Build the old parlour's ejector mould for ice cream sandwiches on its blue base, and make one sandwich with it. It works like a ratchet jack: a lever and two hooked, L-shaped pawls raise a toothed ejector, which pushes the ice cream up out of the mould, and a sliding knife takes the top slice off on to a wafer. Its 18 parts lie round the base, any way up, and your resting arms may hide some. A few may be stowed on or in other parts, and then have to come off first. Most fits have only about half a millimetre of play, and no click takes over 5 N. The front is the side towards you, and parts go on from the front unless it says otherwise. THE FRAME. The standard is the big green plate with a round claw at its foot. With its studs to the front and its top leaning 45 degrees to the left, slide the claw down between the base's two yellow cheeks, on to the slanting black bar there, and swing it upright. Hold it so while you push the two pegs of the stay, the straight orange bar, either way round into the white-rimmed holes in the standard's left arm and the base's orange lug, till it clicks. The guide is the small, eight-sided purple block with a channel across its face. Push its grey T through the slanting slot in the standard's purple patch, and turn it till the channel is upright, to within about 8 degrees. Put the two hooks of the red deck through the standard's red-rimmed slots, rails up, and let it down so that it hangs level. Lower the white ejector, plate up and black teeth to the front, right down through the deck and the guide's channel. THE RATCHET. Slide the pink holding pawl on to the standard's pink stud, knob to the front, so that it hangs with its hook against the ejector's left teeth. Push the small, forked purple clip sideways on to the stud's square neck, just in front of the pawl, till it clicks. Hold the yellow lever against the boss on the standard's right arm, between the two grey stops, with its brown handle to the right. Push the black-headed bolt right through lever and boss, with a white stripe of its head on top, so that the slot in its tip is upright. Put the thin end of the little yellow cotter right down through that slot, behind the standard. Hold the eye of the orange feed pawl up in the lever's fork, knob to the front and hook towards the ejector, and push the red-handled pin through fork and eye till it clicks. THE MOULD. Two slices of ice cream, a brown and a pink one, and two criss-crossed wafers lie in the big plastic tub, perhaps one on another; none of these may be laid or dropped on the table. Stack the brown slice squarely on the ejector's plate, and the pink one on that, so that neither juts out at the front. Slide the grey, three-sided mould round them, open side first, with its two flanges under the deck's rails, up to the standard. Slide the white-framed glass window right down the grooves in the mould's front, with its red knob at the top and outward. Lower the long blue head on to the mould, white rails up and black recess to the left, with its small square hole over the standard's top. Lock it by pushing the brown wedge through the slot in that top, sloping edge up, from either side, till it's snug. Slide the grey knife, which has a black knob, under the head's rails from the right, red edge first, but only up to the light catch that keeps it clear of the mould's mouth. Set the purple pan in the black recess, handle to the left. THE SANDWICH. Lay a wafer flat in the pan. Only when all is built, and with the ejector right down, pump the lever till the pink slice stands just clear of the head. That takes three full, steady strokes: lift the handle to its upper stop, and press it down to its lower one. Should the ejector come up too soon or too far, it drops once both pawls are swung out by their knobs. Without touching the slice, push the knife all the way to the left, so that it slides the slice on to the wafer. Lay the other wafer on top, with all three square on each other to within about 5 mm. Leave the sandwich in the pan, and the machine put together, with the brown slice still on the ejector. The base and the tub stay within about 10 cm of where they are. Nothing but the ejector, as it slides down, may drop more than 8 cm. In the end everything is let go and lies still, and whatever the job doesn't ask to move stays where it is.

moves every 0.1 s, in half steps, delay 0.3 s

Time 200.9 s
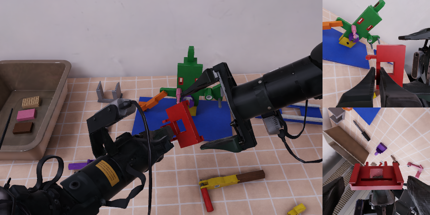C547 R512590330420559511533558426090 L502595329562526574563428473006

R500506503
R501504504
R503504503
R503504503
R503504503
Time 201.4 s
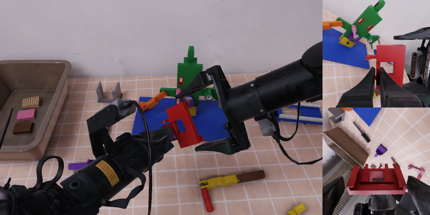C547 R510592330421560512533559426090 L502595329562526574563428473006

hold
hold
hold
hold
R493506501
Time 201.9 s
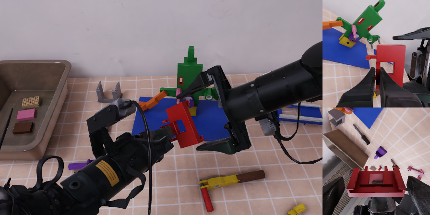C547 R511592331422561513534559426090 L502595329562526574563428473006

R486510503
R483514503
R486508503
R487506504
R484504504
R483506506
R483506506
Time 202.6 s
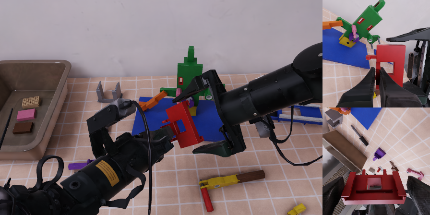C547 R509595331423563513535558426090 L502595329562526574563428473006

R486502506
R491498506
R493494504
R496494504
R496494504
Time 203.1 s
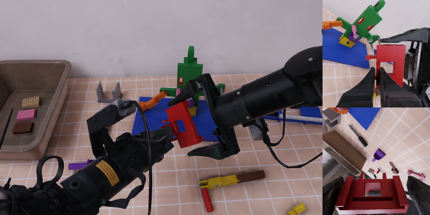C547 R507597331423563513535558426090 L502595329562526574563428473006

R496494504500500503478
R496494504500500503478
R497496500499500501488
R497496500499500501491
R497496500499500501491
R499496499499500501491
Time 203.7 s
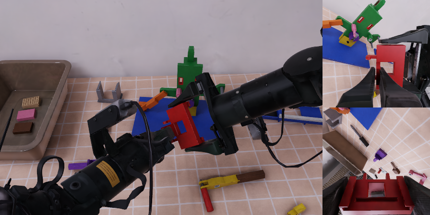C547 R507597332423562513534558426078 L502595328562526574563428473006

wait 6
R500500500
L500500500
L500500500500500500514
L500500500500500500510
L500500500500500500506
hold
R503504503 L500504500
R503504503 L500504500
R501504501 L500504500
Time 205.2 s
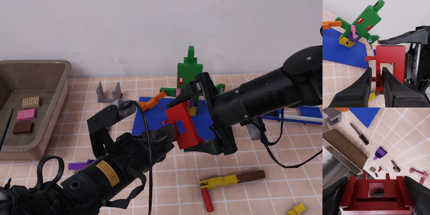C547 R506596331422561512534557425078 L502595329562526574563428472015

hold
L496502496
L492500491
L476494473
L461488455
L458482457506506511500
L461478469513510518500
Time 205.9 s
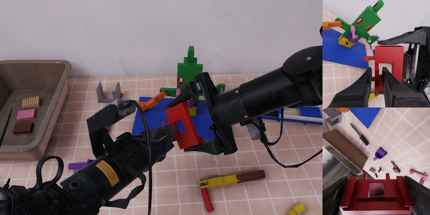C547 R506596332422562513534558426078 L501594328562525574563427472015

L470470498528516534500
L476470521538520547500
R496496516514500497490 L471470542543520558540
R490490530525502494490 L467466555548518565540
R481476561551504489490 L453470561546514570540
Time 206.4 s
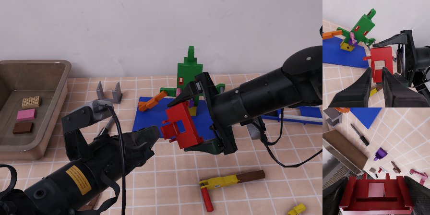C547 R506597332422562513534558426078 L494588324564523573567436462015

R474462585568506486490 L442476563546512572540
R475442597581510482490 L423480565543508575538
R478432600585512478490 L415482565542504577521
R485422593584514474490 L438492542527500555506
R492414586584516471490 L466498520513500530500
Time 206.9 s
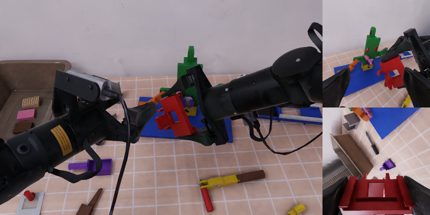C547 R503595340427561530538573444078 L486580336561527574579485440087

R501414575579520467490 L486502506503498511500
R508414568577524461490 L491500503
R517434557567528454490 L491500503
R522452548560530447490 L493500501
R530482533550532439490 L493500501
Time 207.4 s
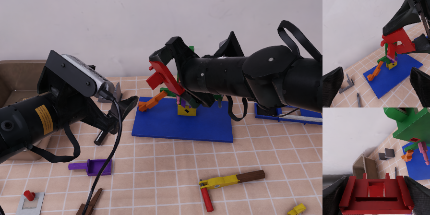C547 R500582357442547567552584486078 L477579343555532577577516438100

R534502523541532434490 L496500501
R535512510534530432490
R537514503527530434490
R533518496520524444490
R527524493514520449490
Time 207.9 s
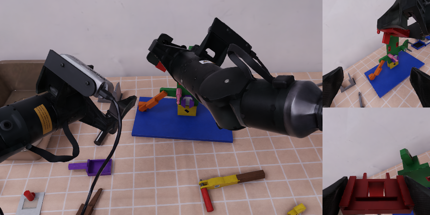C547 R504579364473535590581559501078 L477579343554533578577517439100

R521534493507514459490
R518546493502510465490
R516554493497508469490
R516558490496506470490
R516554496496504473490
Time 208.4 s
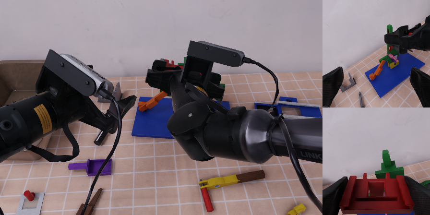C547 R509586362498531595597524494078 L476579343554533578578517439100

R516548499496504476490
R514532514499504482490
R514520526501502487490
R510504524504502493490
R506490520
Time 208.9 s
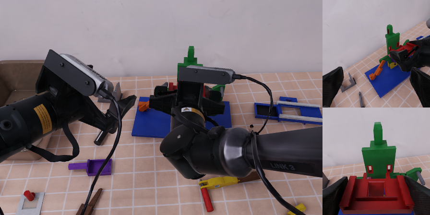C547 R512599361506535593599505491078 L476579343554533578578517439100

R500482514
R499482513
R500482511
R500482511
R500484508
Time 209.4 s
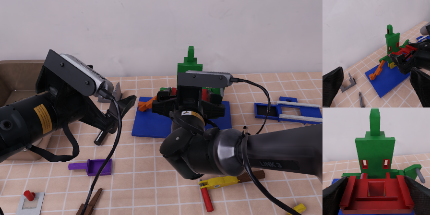C547 R513603363509537593599501490078 L476579343554533578578517439100

R500490506
R500494503
hold
hold
hold
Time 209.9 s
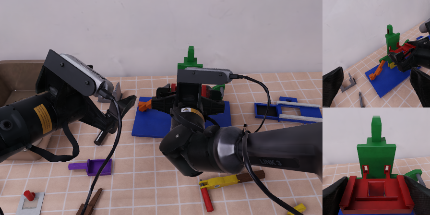C547 R513601364509534594600501490078 L476579343554533578578517439100

R500498500508500500490
R500494497518500502490
R500496497516500502490
R500502494508500500490
R499508493
R499508493
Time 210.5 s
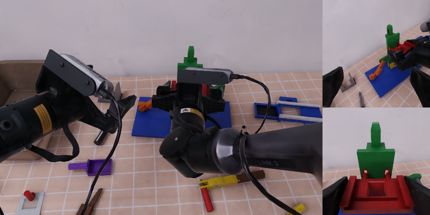C547 R514599365509528595599502490078 L476579343554533578578517439100

R499508493
R499508493
R499508493
R499506496
hold
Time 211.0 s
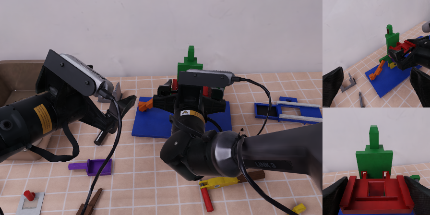C547 R514599365510526596599502489078 L476579343554533578578517439100

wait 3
R497500500
R496502501
R496500501
hold
R497496503
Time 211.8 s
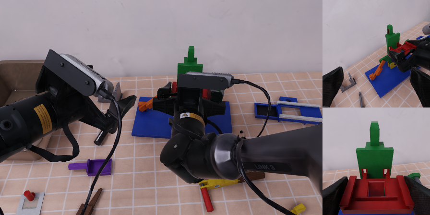C547 R514600364510526596599501490078 L476579343554533578578517439100

R497494503
R497494503
R499494501
R499496501
hold
hold
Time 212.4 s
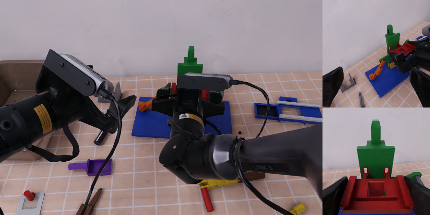C547 R513601364510526596599501490078 L476579343554533578578517439100

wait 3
R503500500
hold
R503500503
R503500506
R503500509
R500500511
R501502510
R501504507
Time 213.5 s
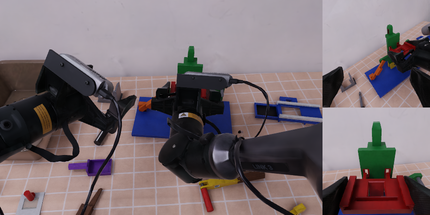C547 R513600364509526596599502490078 L476579343554533578578517439100

R501506504
R501506504
R501506504
R501506504
R500504503
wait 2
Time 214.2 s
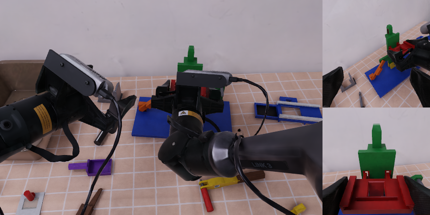C547 R513600365510526596599502490078 L476579343554533578578517439100

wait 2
R499500501
R499500504
R500500508
R500500514
R500500511
R500504514
R500504514
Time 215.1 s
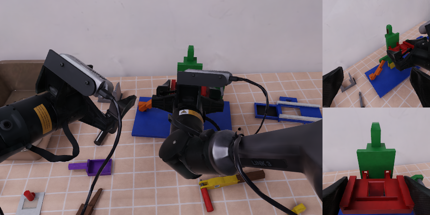C547 R513600366510526596599502490078 L476579343554533578578517439100

R500504511
R500504506
hold
hold
hold
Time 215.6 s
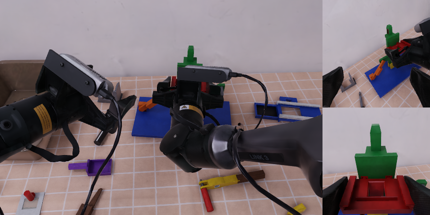C547 R514600369510526596599502490078 L476579343554533578578517439100

R499504499503498500490
R497510497
R497516497504498501490
R497514494
R497514494
R497512494
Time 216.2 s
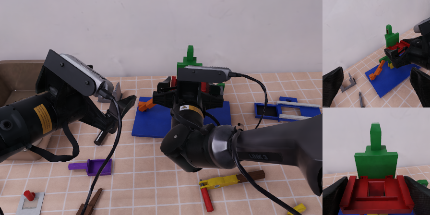C547 R514601370509525596600502490078 L476579343554533578578517439100

R497512494
R497512494
R499510496
R500504497
hold
